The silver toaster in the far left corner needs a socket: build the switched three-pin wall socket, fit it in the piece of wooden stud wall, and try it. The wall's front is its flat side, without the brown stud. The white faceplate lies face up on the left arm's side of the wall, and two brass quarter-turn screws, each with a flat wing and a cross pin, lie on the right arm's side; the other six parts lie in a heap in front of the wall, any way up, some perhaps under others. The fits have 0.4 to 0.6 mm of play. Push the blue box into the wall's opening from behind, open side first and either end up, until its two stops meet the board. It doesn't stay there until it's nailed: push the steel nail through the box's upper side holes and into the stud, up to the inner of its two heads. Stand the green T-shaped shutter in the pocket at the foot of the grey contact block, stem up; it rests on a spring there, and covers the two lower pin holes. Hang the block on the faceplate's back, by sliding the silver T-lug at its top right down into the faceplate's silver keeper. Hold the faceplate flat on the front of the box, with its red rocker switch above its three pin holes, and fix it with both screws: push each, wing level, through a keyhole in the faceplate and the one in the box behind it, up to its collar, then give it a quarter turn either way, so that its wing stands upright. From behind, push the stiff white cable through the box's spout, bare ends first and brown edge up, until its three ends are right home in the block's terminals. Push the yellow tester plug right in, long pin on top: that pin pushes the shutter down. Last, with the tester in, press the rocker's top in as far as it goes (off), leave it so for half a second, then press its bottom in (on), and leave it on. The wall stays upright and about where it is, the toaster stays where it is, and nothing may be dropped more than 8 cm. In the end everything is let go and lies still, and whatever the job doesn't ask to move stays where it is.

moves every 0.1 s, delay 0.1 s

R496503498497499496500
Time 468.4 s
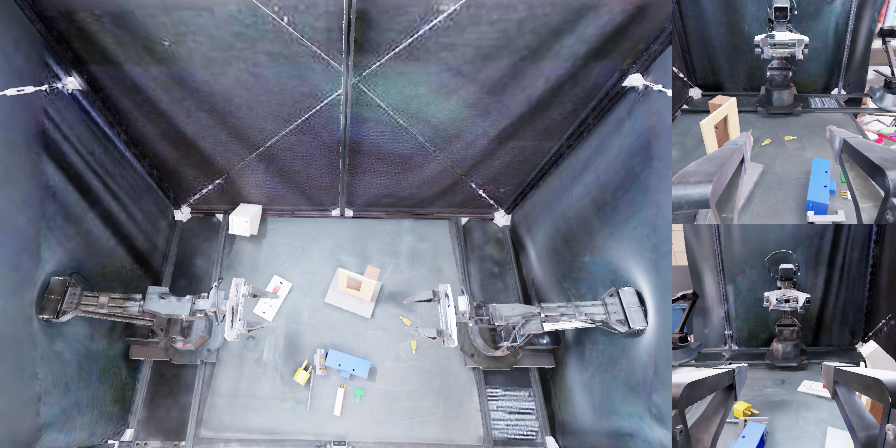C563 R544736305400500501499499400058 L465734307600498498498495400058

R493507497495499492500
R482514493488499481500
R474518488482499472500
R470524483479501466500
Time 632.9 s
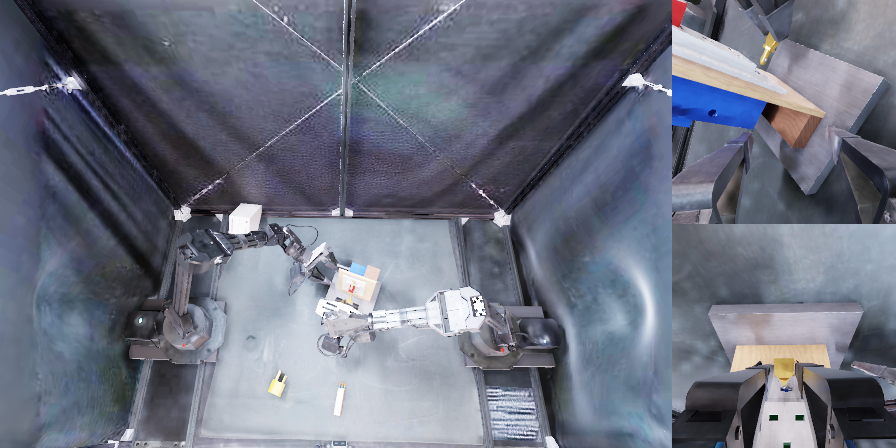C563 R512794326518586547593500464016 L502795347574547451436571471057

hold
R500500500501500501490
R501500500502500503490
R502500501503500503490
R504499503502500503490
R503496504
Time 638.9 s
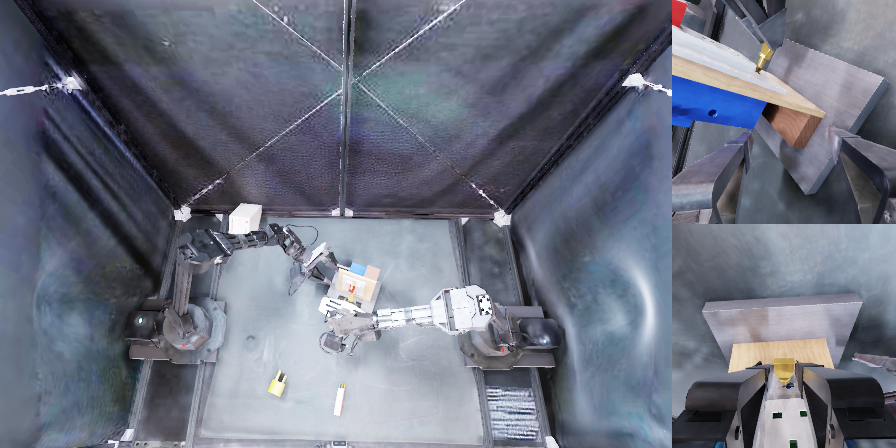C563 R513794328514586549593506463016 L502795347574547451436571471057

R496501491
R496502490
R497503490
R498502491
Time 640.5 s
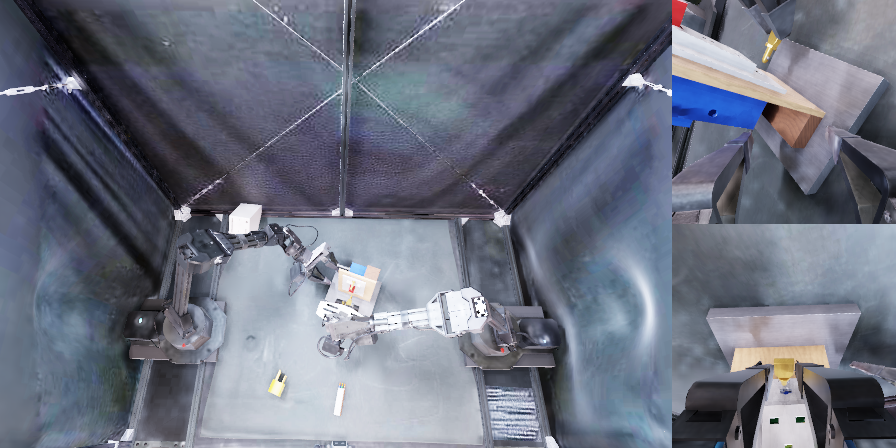C563 R511794326517586548593502464016 L502795347574547451436571471057

R501497508498501495490
R501497510
R502498510
R502499508
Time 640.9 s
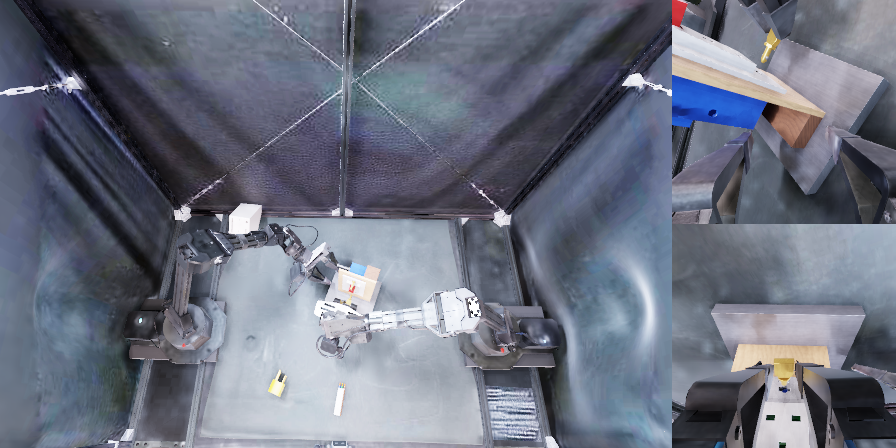C563 R511794326522586547593496464016 L502795347574547451436571471057

R501498506
R501498506
R501498506
R501498505
R501499503
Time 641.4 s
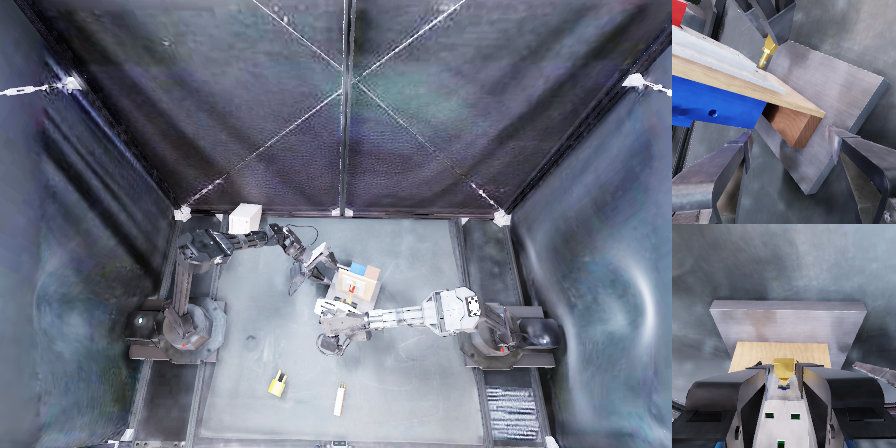C563 R512794327522586547593495464016 L502795347574547451436571471057

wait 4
R500499501
R500499502
R501499503
R502499505
R502498504
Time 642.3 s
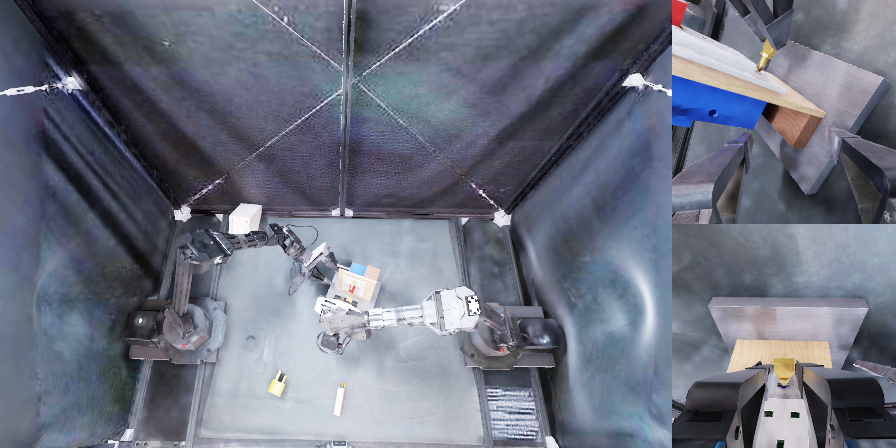C563 R512794328523586546593495464016 L502795347574547451436571471057

R503499505
R503499504
R503499504
R503499503
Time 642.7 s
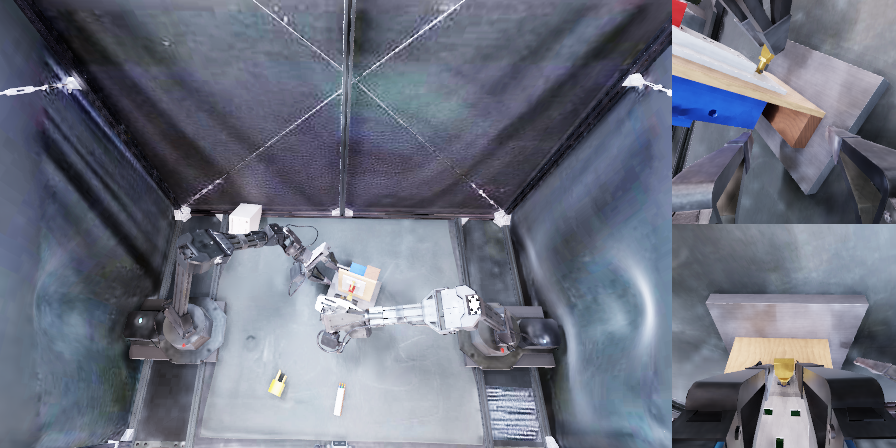C563 R512794329523586546593495464016 L502795347574547451436571471057

R503499503
R502499503
R502499502
hold
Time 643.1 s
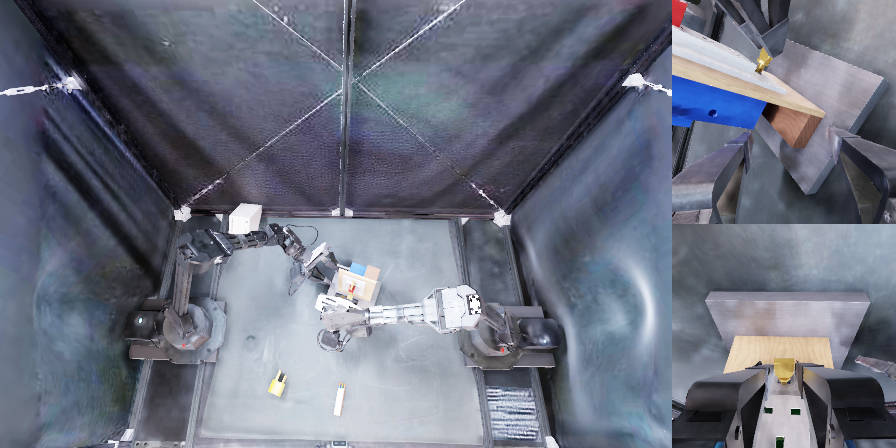C563 R512794330523586546593495463016 L502795347574547451436571471057

hold
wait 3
R501500501
R501500503501500502490
R501500503
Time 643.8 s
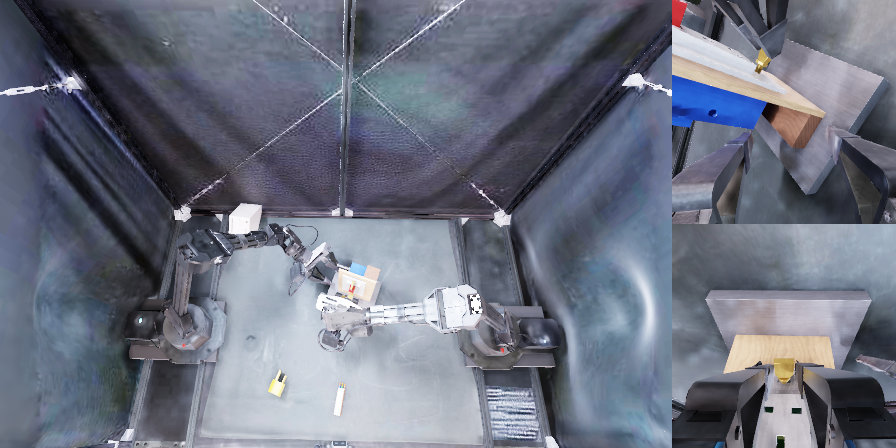C563 R513794330522586546593495464016 L502795347574547451436571471057

R502500505
R503500506501501502490
R502500506501501503490
R502500505501501503490
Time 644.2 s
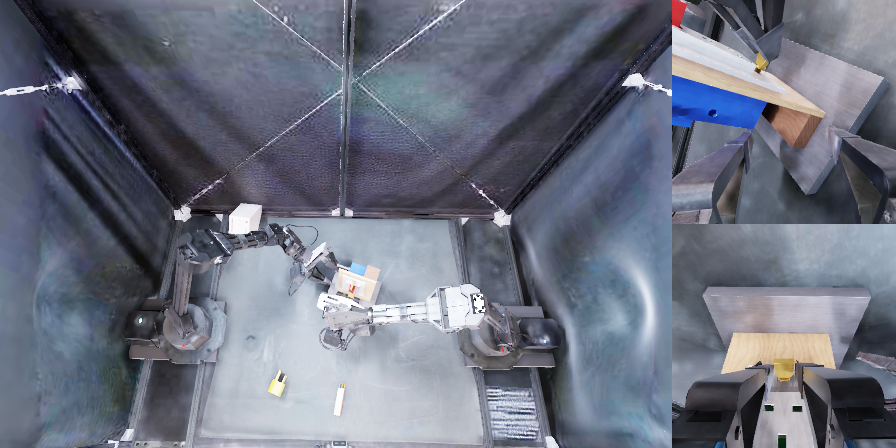C563 R513794331520586547594498465016 L502795347574547451436571471057

R502500504
R502500503
R501500502
R501501502
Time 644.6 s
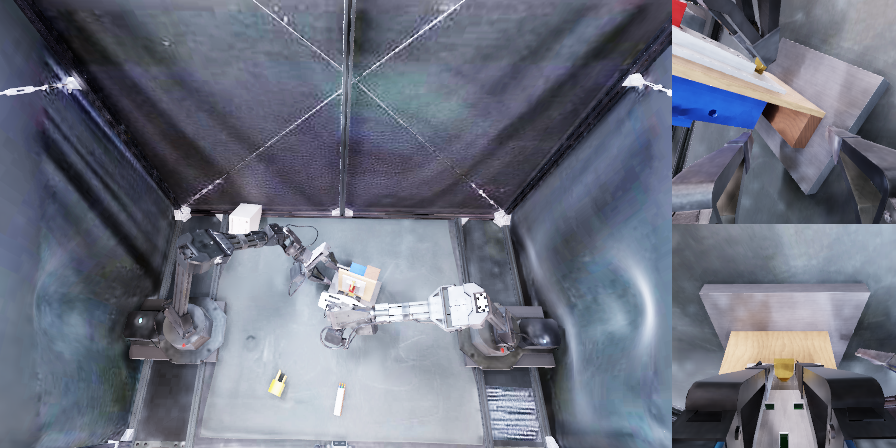C563 R513793332518586547594500465016 L502795347574547451436571471057

R501501502
R501501502
R501501502
R501501502
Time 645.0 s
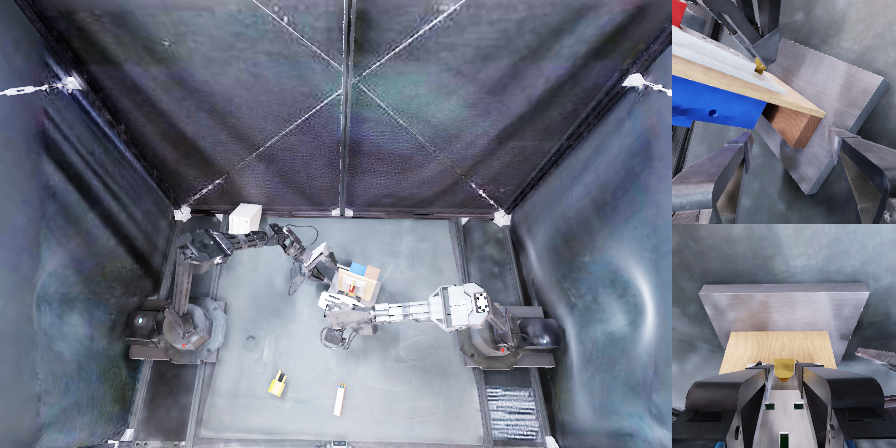C563 R513793332518586547593500464016 L502795347574547451436571471057

R501501502
R501500502
R501500502
R501501502
R501501502
R501500502
R501500502
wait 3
R501500501501500501490
R501500501501500502490
R500500501503500506490
R500500500504500508490
R500500500504499510490
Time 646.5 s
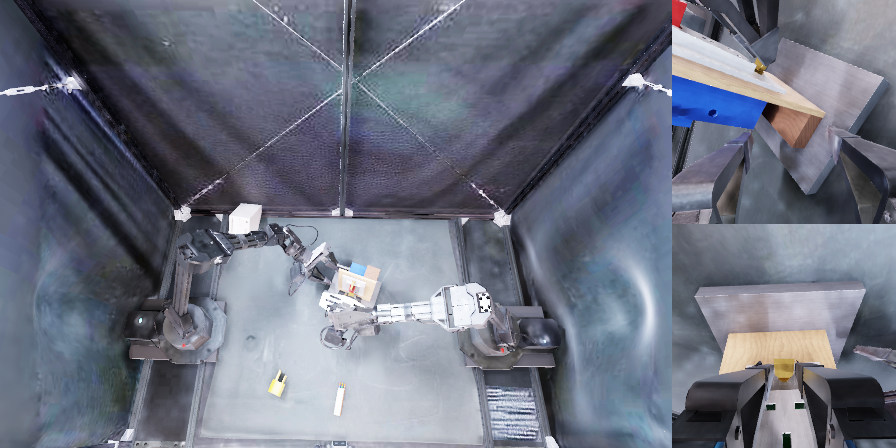C563 R513794332515586548593504464016 L502795347574547451436571471057

R500500500504499511490
R499499499505499512490
R499500499505499512490
R500500499505499512490
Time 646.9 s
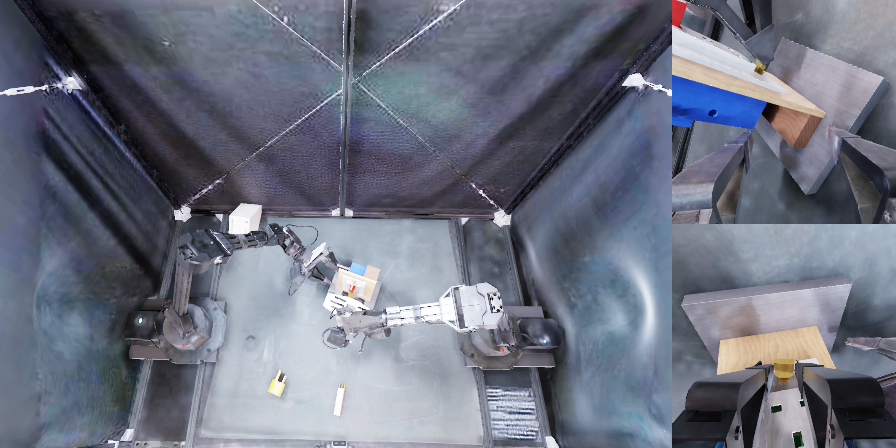C563 R513793332502585553591520464016 L502795347574547451436571471057

R500499499505499512490
R500499499505499513490
R500500498505499513490
R500500499505499512490
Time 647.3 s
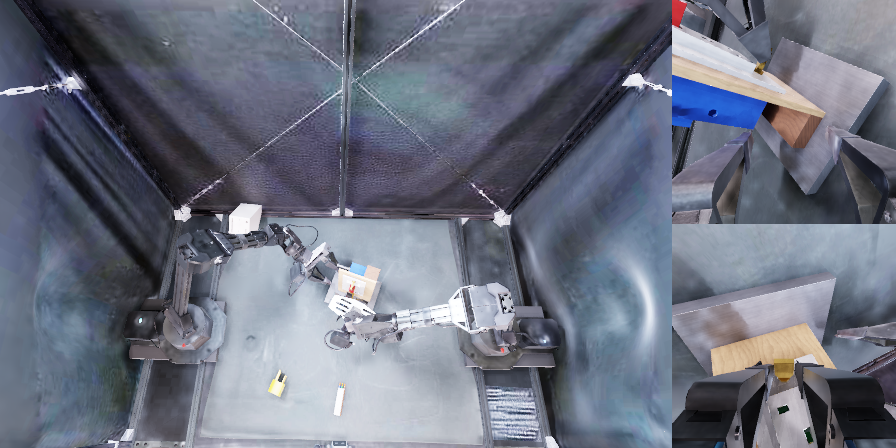C563 R513793332489581558587537466016 L502795347574547451436571471057

R500499499505498511490
R500500499504499511490
R500500499504499511490
R500500499504499510490
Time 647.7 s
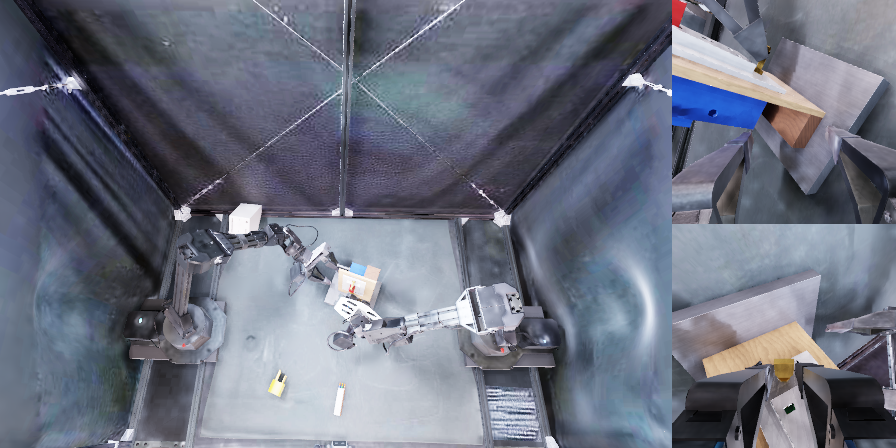C563 R513793332477575562580551468016 L502795347574547451436571471057

R500500499504499510490
R500500499504499509490
R500500499504499509490
R501500499504499509490
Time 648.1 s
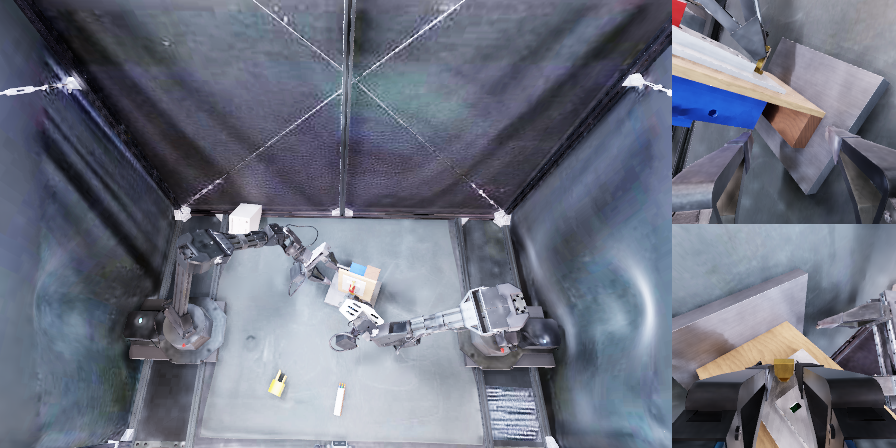C563 R513793332468568566573562471016 L502795347574547451436571471057

R500500498504499509490
R500500499504499509490
R500500499503499509490
R500500499503500509490
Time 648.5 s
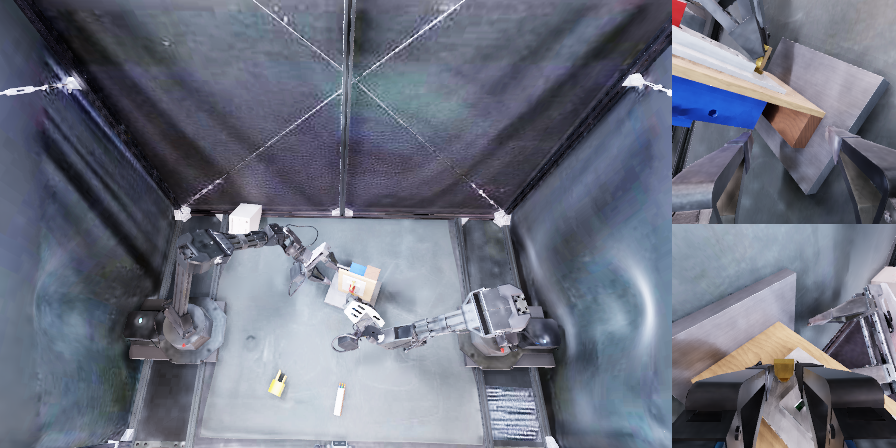C563 R513793332460561568565571475016 L502795347574547451436571471057

R500501498504500508490
R501501499504500508490
R501502499504500508490
R502502499505499508490
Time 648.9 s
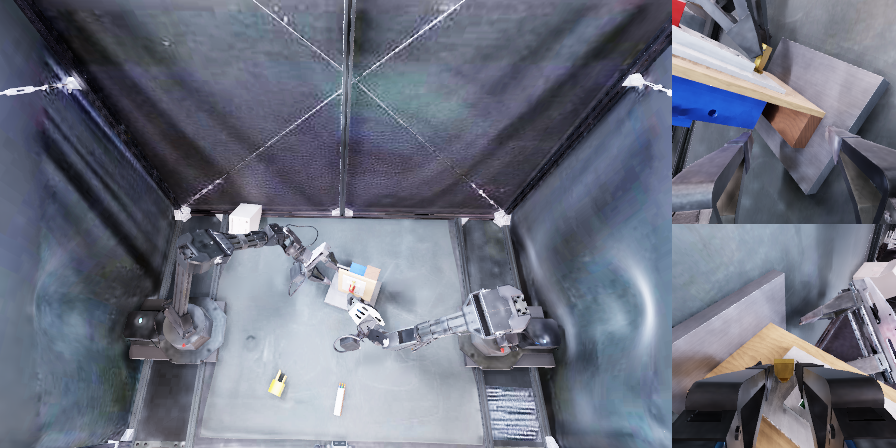C563 R512793332453554570556579477016 L502795347574547451436571471057

R502503499505500508490
R502502499506500508490
R501502499505500508490
R502502499505500509490
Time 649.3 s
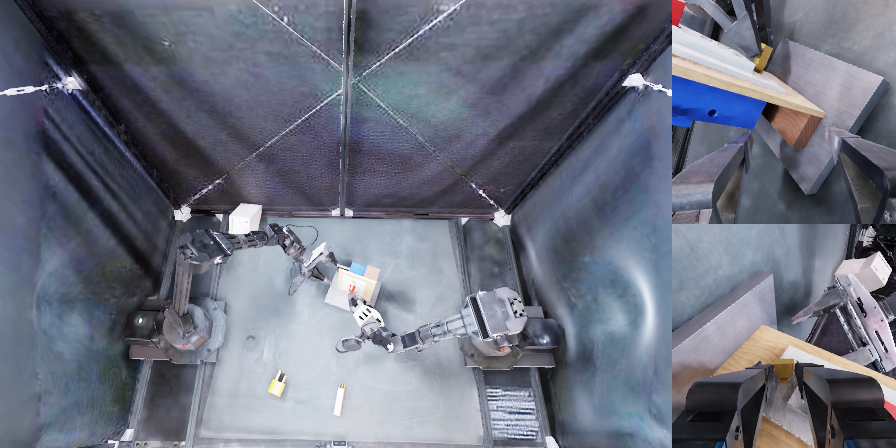C563 R512793332447545572547586481016 L502795347574547451436571471057

R502503499505500510490
R501502499506500510490
R502502499506501510490
R502502499506501511490
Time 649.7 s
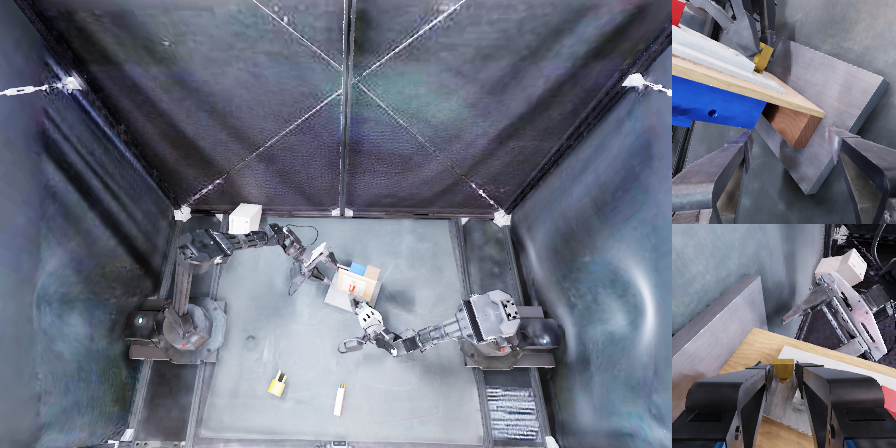C563 R512792332441534573535593485016 L502795347574547451436571471057

R502503499506501512490
R501502499507500513490
R502502498507500513490
R502503498507500513490
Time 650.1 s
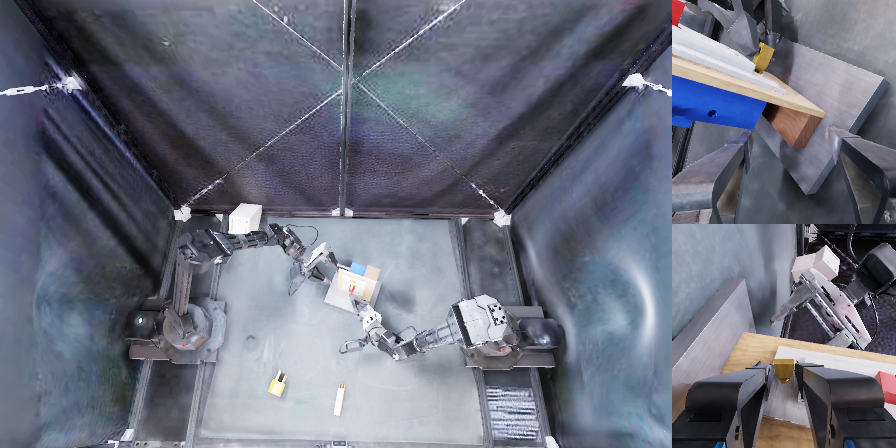C563 R512792332437519575519598491016 L502795347574547451436571471057

R502503498506500513490
R502503499505501509490
R502502498503501506490
R502502498501501504490
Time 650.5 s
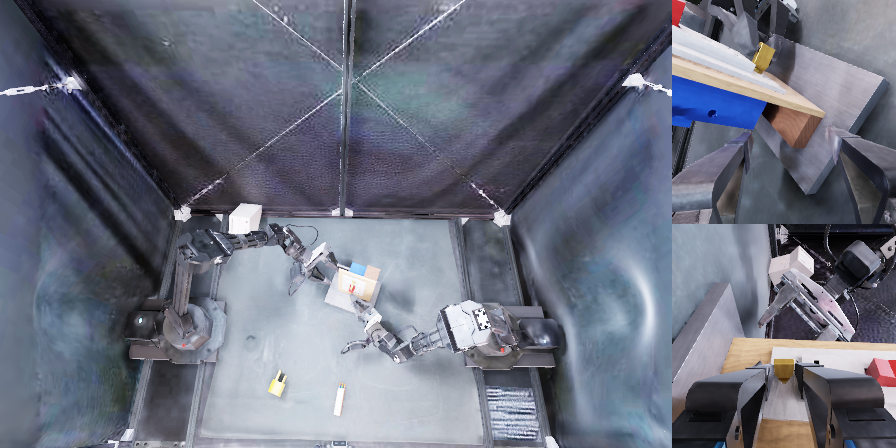C563 R512792332435506575505600497016 L502795347574547451436571471057

R502503498
R501503498
R502503498
R502502498
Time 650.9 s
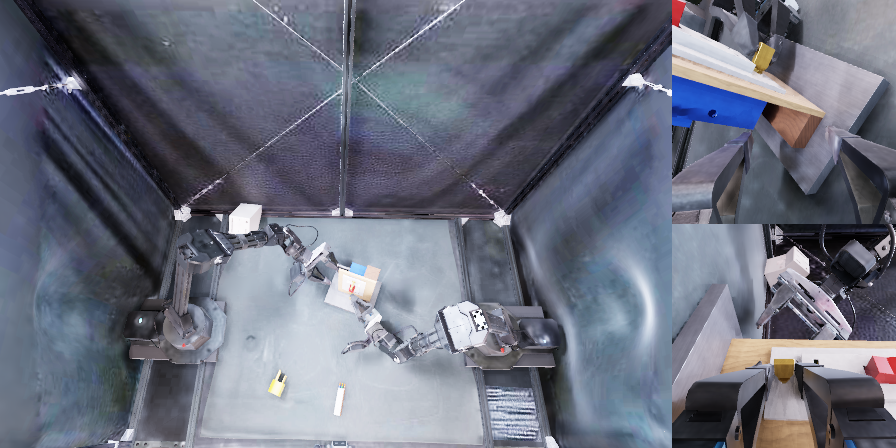C563 R512792332434504575503600498016 L502795347574547451436571471057

R502502499
R501502499
R501502499
R501502499
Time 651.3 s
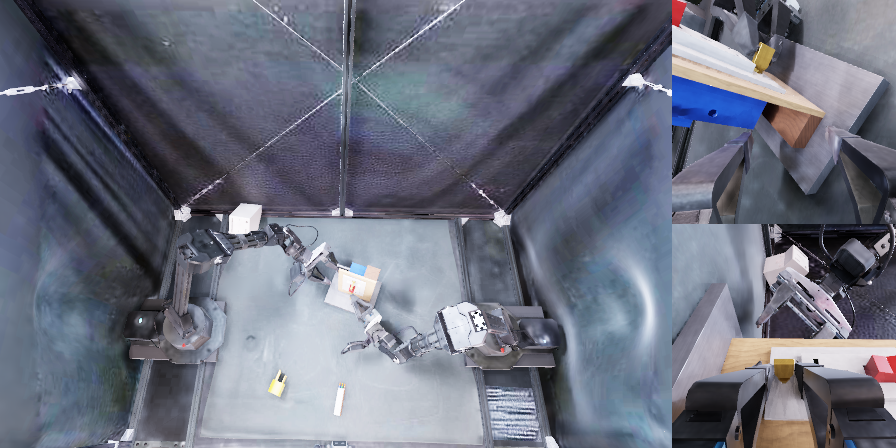C563 R513792332435503576502600498016 L502795347574547451436571471057

R501502499
hold
R501502499
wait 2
R500501499500500499514
R500501499500500499508
R500501499500499499506
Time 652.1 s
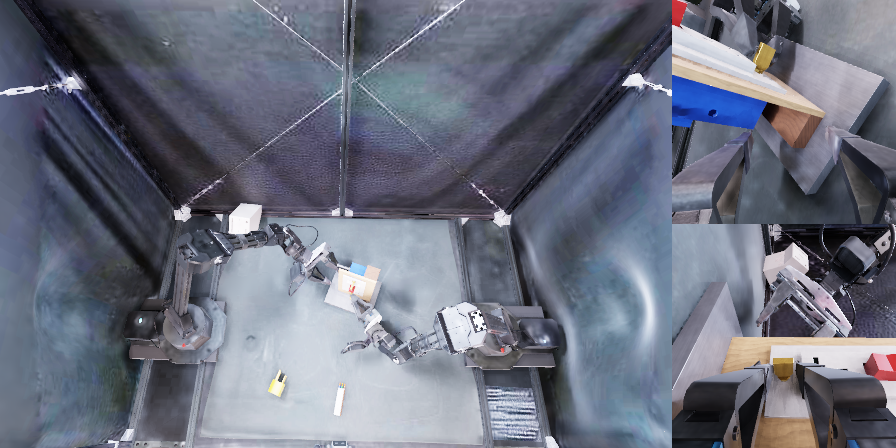C563 R513792332436503577502600498021 L502795347574547451436571471057

hold
R498500499
hold
R501500496
R503500493
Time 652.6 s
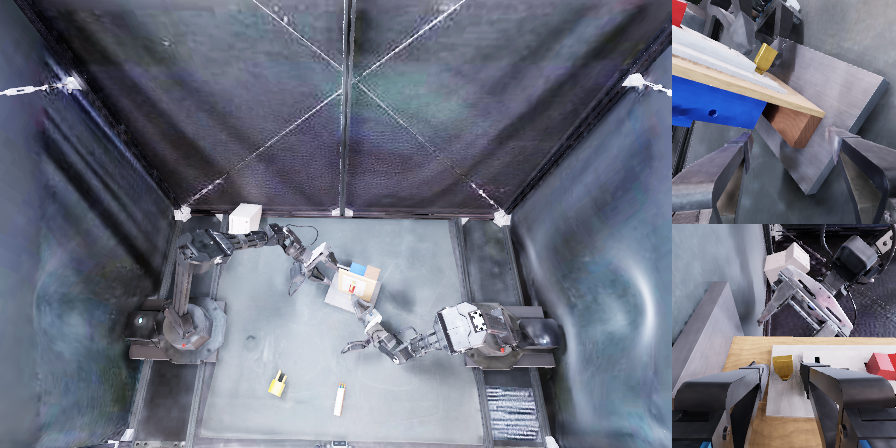C563 R513793332436503576503600498024 L502795347574547451436571471057

R510499483
R516498474500500499500
R504501450493498485524
R490503430487496472524
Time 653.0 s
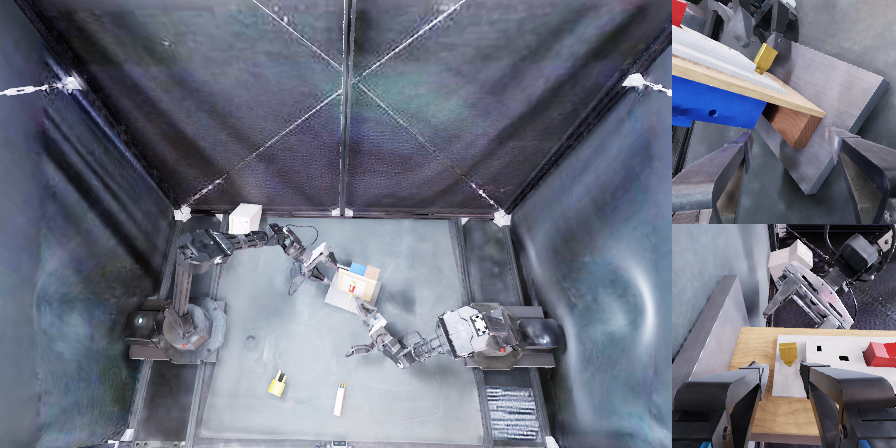C563 R517794328437507578508600498029 L502795347574547451436571471057

R482503423479494467514
R480501424474494468500
R480500430471493470500
R480498432470491473500
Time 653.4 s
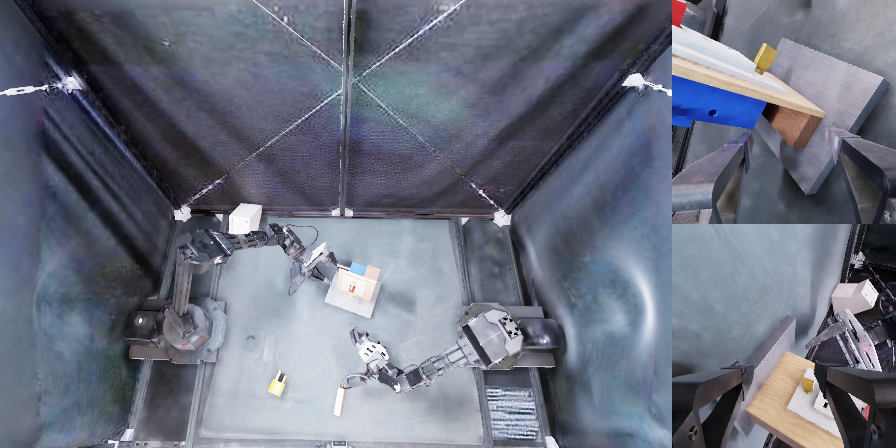C563 R514797306447548570551584481047 L502794347574547451436571471057

R481496431469488476500
R481495431468486478500
R482494432467485479500
R481492436466485481500
